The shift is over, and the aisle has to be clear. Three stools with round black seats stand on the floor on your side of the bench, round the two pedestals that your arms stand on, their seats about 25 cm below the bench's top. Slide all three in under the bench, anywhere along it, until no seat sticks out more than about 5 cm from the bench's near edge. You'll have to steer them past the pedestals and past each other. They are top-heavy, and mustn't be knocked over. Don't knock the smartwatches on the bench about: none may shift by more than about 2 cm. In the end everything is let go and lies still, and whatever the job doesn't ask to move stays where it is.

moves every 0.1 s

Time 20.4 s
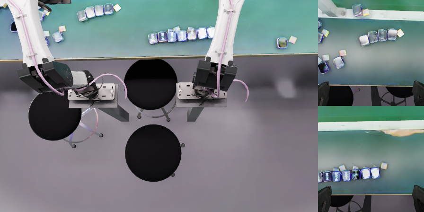C579 R542694386500588548600500500090 L405698384500590544600498503090

R488509494495497501479 L491509495496494498460
R477519488490493501478 L483518490492489496460
R459535476480487501488 L470534481484479492478
R447546464473483501500 L462546473479472489500
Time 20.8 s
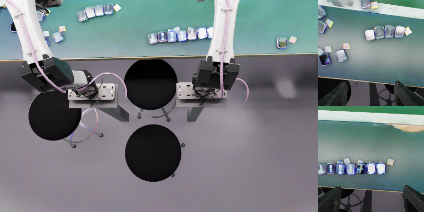C579 R536698384496590543600501507068 L400701382498592540599497512050

R442551454468481499500 L459553466475467486500
R444553448465480496500 L461553461475465484500
R448550443465478492500 L464550458476464484500
R452548439465477489500 L466549456477463484500
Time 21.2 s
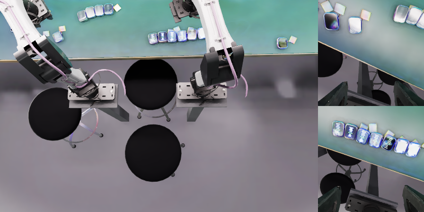C579 R512716370492599507593505537068 L383720371503599515584490553050

R457543435468474485500 L468548454479462483500
R460540431470473483500 L469547452479462483500
R464535428474470480500 L471546450481461484500
R468532426478469479500 L473545451482462485500
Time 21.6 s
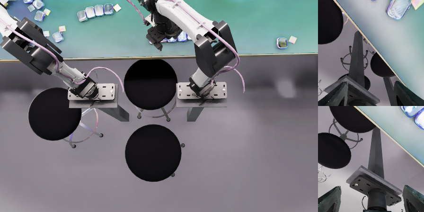C579 R495730350511598481573505568068 L372735357518598499553491584050

R472528424484466479500 L476545450484461486500
R475524423489465480500 L476544449486461486500
R476522423494466484500 L478545448487461487500
R476522424497467487500 L479544448488462488500
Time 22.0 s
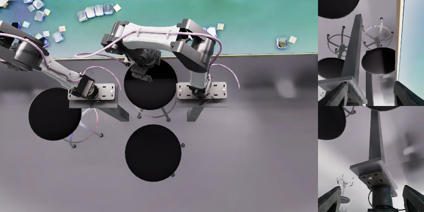C579 R483740325536592484536502593068 L362750341532595498512498599050

R477524426500471491500 L483545448490462489500
R475525428501473494500 L485545448491463491500
R472529431502478497500 L487547448492463492500
R471533433503482499500 L488547449492464493500
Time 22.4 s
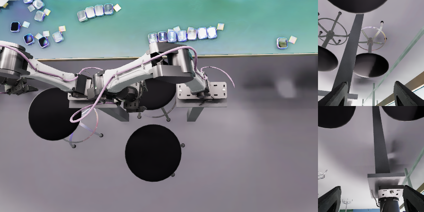C579 R474750301543590501501499600068 L355765324539592507472505596050

R471540437503487500500 L489548450493464494500
R470545440503491501500 L489548450493464495500
R467551446503495503500 L488547449494465498500
R465555451502498504500 L486547449494465500500
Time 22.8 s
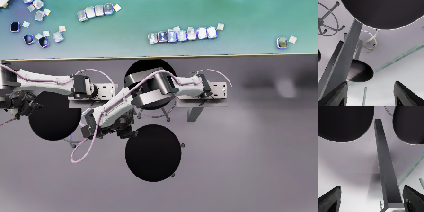C579 R464764283539592509487496599068 L352779310539591516442511581050

R464559457502500505500 L487547448495465502500
R462561462501502506500 L488547448495466502500
R461563466501503508500 L489547448495466503500
R460565469500504509500 L490547449496466504500
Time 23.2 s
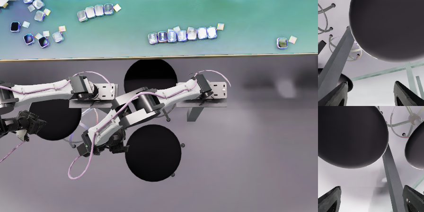C579 R449787268530595508488496599068 L347797289526594522414512550050

R459566471499504510500 L491547449496467506500
R458568472499504511500 L492547449497467507500
R462563476499504511500 L494544453497470507500
R466558478499504511500 L494540457497473507500
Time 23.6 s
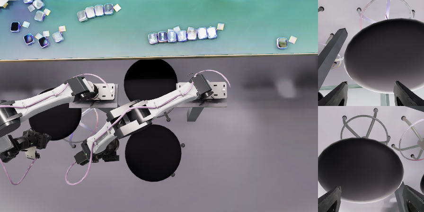C579 R434808258517599503492498600068 L345811272510597523402506519050

R475546484499503509500 L495531467498479506500
R480537487499503508500 L496525475499483505500
R490523494500502504500 L498516488501489502500
R497513498 L501509497502493500500
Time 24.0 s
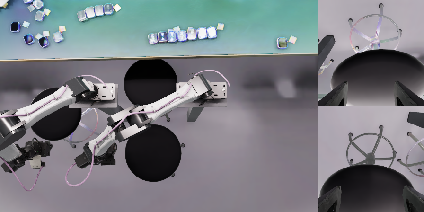C579 R427818254508600499494501600068 L343818262500598520400500504050

R503506500 L503505504503496498500
R505505502503500499500 L505504506504497498500
R506505502503500498500 L506504507504498497500
R507505503503500498500 L506504507504498497500
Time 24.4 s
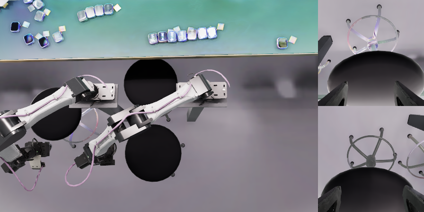C579 R426818253506600499494501600068 L342819262499598520400498502050

R507505502503500498500 L507504506503499497500
R508505504503500497500 L507502506503499497500
R507504504502500497500 L506501505502500498500
R504502503 L505500503
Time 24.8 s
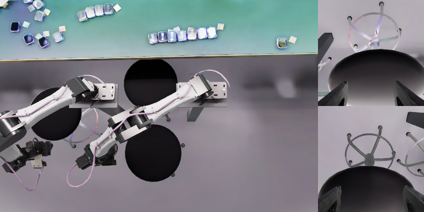C579 R428820254508600501494499600068 L343819263500598522400500501050

R501499502 L503500502
L503500501
L502500501
L502500501
L502500501
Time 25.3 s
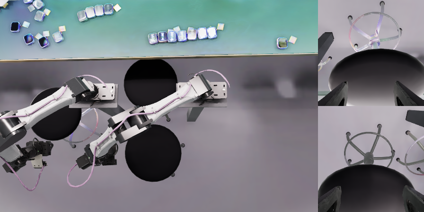C579 R428820254509600502494499600068 L343819263500597523400500501050

hold
hold
hold
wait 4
R500522496500500502500 L494522499505500500500
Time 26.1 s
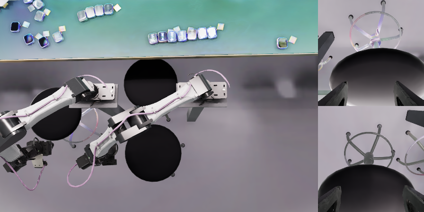C579 R428820254509600502494499600068 L344819264501597523400501501050

R499544493499500503500 L489544499511500500500
R500566492500500504500 L485564500516500500500
R506578493501500504500 L489569506519500499500
R511565495 L496553514515500498500
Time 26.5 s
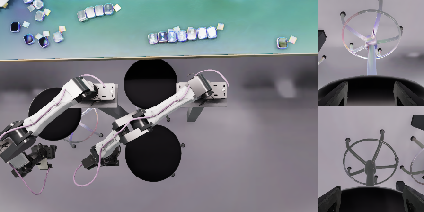C579 R428839252506600501494499600068 L339841261500594534400500500050

R511548496 L499536518510501499500
R507523496499501503500 L502515522507501499500
R502510494499501504500 L498507518504501500500
R506504496499501503500 L495502517
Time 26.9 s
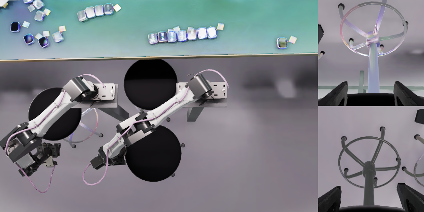C579 R433849253506600502494498600068 L340847265501592540400501500050

R508499495499501503500 L496502519
R509494496500500501500 L498501521502500500500
R515495498501499497500 L497498516503499500500
R524497502503498493500 L500494523507499498500
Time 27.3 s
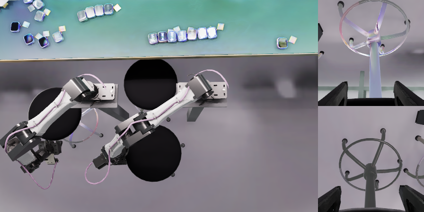C579 R433850253503600501496499600068 L341850268501592540400501500050

R533499506504498489500 L503490530511500496500
R542500510506498485500 L507490538514500495500
R551501514507498482500 L510489545516500494500
R558503517508497479500 L513488552519500493500
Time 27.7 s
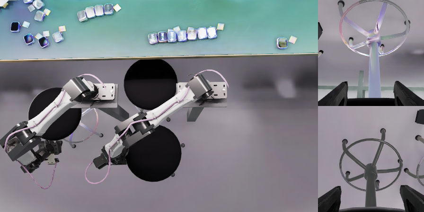C579 R434849253503600501498499600068 L341850268501592540400502498050

R566504520509497476500 L516487558522501492500
R573506523510496473500 L515486565521501493500
R580507526511496470500 L516486572521501493500
R588508529512496467500 L516486581521502493500
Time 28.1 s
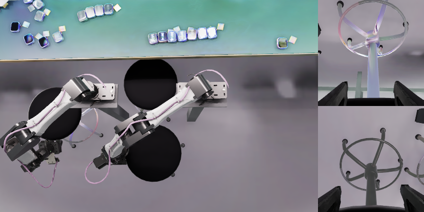C579 R434849253503600501498499600068 L341850269499592539400501496050

R596509532513495464500 L516486589522503493500
R603509534514495462500 L517486597522503493500
R610510536515495459500 L519486602523503492500
R616506534514495456500 L521486605523503492500
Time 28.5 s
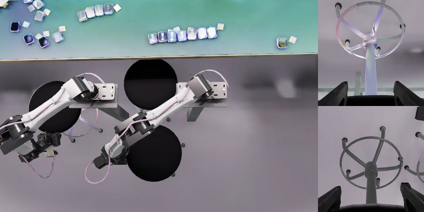C579 R435849253505600502499499600068 L339849280498593537400499497050

R621502531513495454500 L522487605523502492500
R628500528513495452500 L521487604521502493500
R632496524512495452500 L519487601521501494500
R638494522511495450500 L514487597519501495500
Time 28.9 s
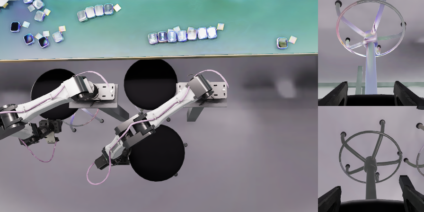C579 R441848253512599503497498600068 L340849298500592539400500500050

R642492520511496449500 L511487594519501496500
R643492519511496448500 L508485592518501497500
R639490519511497450500 L507485589518501498500
R637490520511498454500 L504484588518501499500
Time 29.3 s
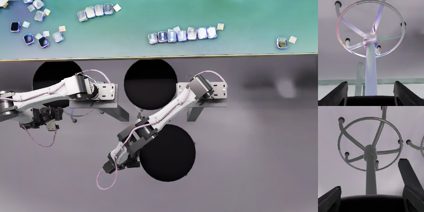C579 R456848250528596505491498600068 L339849314500592538400499501050

R635489522511499458500 L501483588519501500500
R635488525511499463500 L498482587519501500500
R632488525510498467500 L495481586519502501500
R627487526510498471500 L492480586520502502500
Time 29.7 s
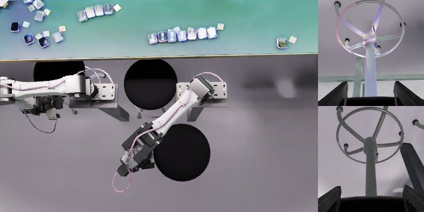C579 R475849249537593507486498599068 L339849329500592538400499502050

R500500500500500500500 L500500500500500500500
R500500500500500500500 L500500500
R499499500 L501500495
R512498509503498495500 L500500502
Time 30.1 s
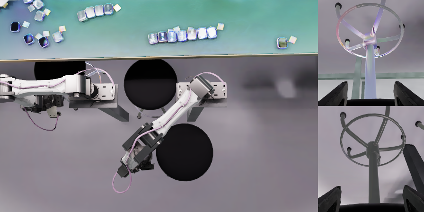C579 R473849248536593505488499599068 L340849331500592539400499501050

R510498509503498496500 L500500505
R508499507502498496500 L500500504
R508500506502498497500 L500500503
R507500506501498497500 L500500503
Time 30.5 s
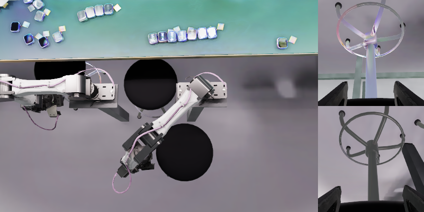C579 R474849248536593506487499599068 L340849331500592539400499502050

R509501507502499497500 L500500502
R509501507502499497500
R508501507502499497500
R507501506
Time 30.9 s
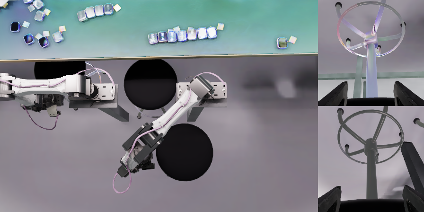C579 R474848249538592507486498599068 L340849332500592539400499502050

R505502505
R504502503
R502501501
hold
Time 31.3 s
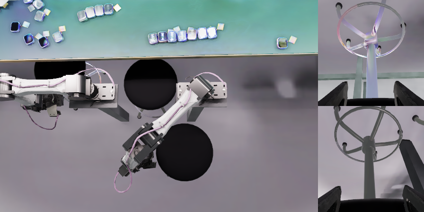C579 R476849250539592508486497599068 L340849332500592539400499502050

hold
hold
R502498500500500500481 L499498505
R505497502500500499481 L500496509501500499500
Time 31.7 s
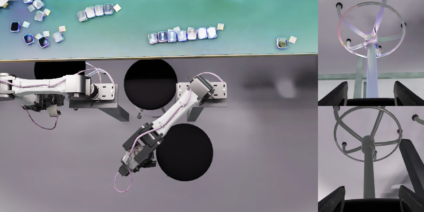C579 R476849250539592509486497599059 L340849332501592539400500502049

R506496502500500498490 L500495512
R507493502500500497500 L497493513502499499500
R510490503501500495500 L495491513505499500500
R513488505501499494500 L494489517508500501500
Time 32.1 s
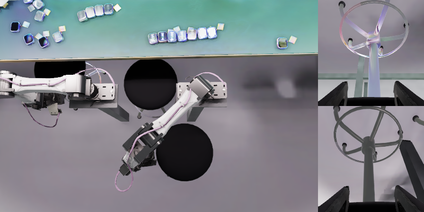C579 R476850251538592508486498599050 L342849334502592538400502502049

R518487507502500492500 L494486524512502502500
R522486510503500490500 L493484531515503503500
R531485514506500486500 L492482538517504504500
R540483519508500483500 L492480544520505504500
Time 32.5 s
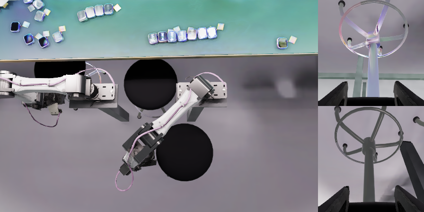C579 R476850251538592507486498599050 L342850334502592538400502500049

R547481523509500480500 L490479551520505505500
R555479526511501477500 L489479558520506505500
R561478530512501474500 L487478565520508506500
R568476533514501471500 L487477569521509506500
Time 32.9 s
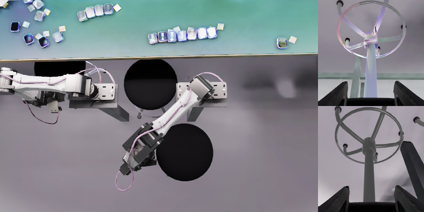C579 R477850251537592507486498599050 L341850337500593537400501498049

R576476533514501471500 L486476574522508506500
R582475533513500471500 L485475576522508506500
R589475532512499472500 L485474576522507506500
R594475529512498473500 L484474576522507506500
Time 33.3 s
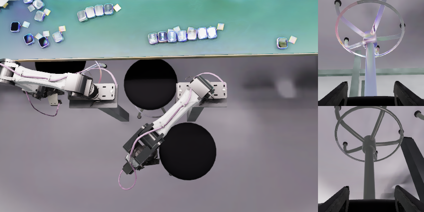C579 R482849252540591507486498599050 L340849348499592539400499501049

R598476527512498474500 L484474571522507506500
R596476525511498476500 L483473566522507506500
R593477525510499478500 L483474557521506506500
R589478523509500479500 L483475549521506505500
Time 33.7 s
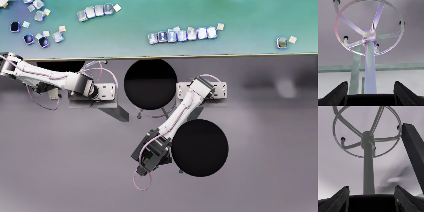C579 R497848254543590512481496598050 L340849355499592540400498502049

R586478522509500481500 L493486516510502501500
R582478527511500482500 L503496486501499496500
R582478531512500480500 L503482473498499496500
R583478534514501478500 L502468463495500497500
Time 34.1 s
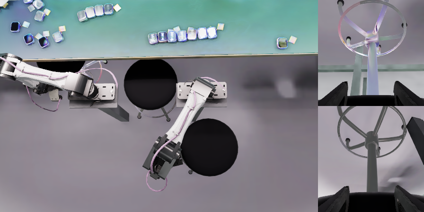C579 R511847251542590511476500597050 L343848351502592539400502501049

R585478537516501475500 L494455457492500500500
R586477536516502473500 L486450458491502503500
R587477533515502472500 L483454462491503505500
R586478531515503472500 L489460463491503503500
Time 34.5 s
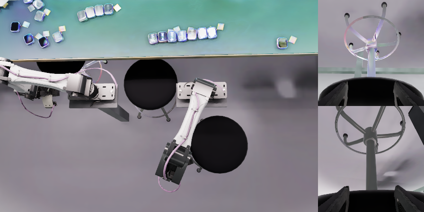C579 R525847253546587516469498595050 L341833339501595532400501500049

R585478530515504471500 L496471470492503501500
R584478528514505471500 L499479476494503500500
R583477527514506471500 L499487485496502500500
R581477525514506472500 L498491491498502500500
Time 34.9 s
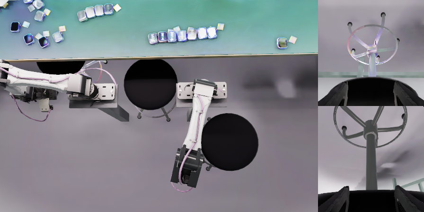C579 R537847254551583521464499593050 L341829333502596527400502501049

R578476522513507472500 L496493495
R575476520513507472500 L494493496
R566475517512508474500 L493493497
R557475514512509475500 L492493497
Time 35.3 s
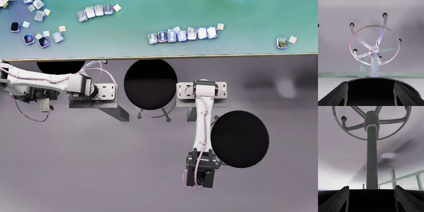C579 R552847256559577524461501592050 L342828333503596527400503502049

R543475513512509479500 L492494497
R534476511511510481500 L494495498
R529477509511509483500 L497498499
R528477509510509483500
